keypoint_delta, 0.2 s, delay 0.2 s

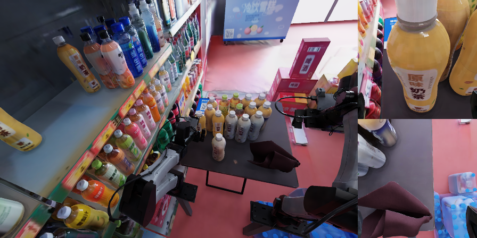R 428 492 349, 12 88 45, 96 1 -27, 98. L -1 650 509, 40 42 82, 90 0 -44, 98. Camera 799, -11 74 67, 99 15 0

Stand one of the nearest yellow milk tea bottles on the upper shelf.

R500500500 L518561530504441519513441515
